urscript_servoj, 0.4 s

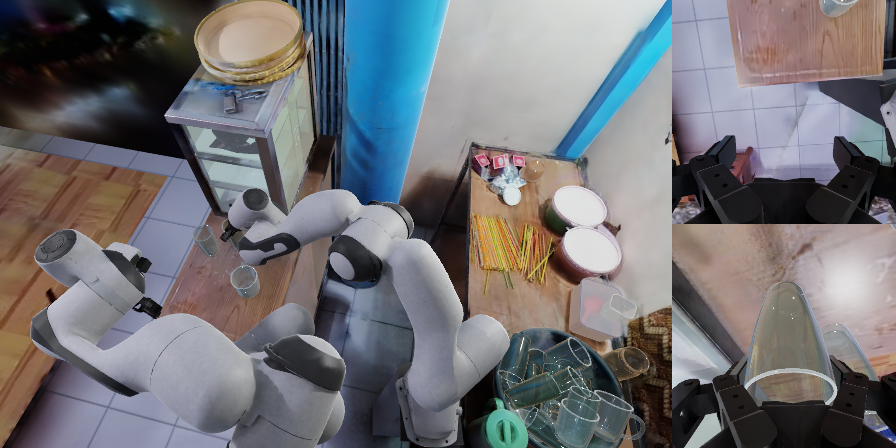R joints 40 49 16 -91 -18 167 135, 469 440 107, 23 45 -87, -89 46 0, 62. L joints 45 -46 26 -153 19 110 27, 91 538 335, 2 2 -100, -26 -97 -2, 85. Camera -199 47 1207, 54 3 -84, 5 -100 0
servoj([0.6926, 0.8543, 0.2770, -1.5801, -0.3070, 2.9180, 2.3622]) # right
rq_move(68) # right
servoj([0.7910, -0.7969, 0.4495, -2.6625, 0.3280, 1.9270, 0.4785]) # left
rq_move(0) # left

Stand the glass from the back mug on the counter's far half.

rq_move(9) # right
